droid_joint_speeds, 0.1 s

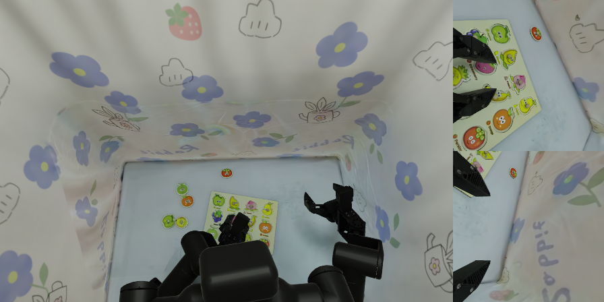R joints 24 -11 -32 -154 -3 72 42, 373 -341 212, 79 20 -58, 23 -97 -1, 108. L joints 3 16 -44 -135 39 77 45, 296 -38 68, 57 -28 -77, -56 -82 -11, 50. Camera 58 5 1291, 41 -1 -91, -7 -100 -2

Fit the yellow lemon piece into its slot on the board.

[0.00, 0.00, 0.00, 0.00, 0.00, 0.00, 0.00, 0.00, 0.54, -0.10, 0.84, -0.19, 0.55, -0.23, 0.70, 0.52]
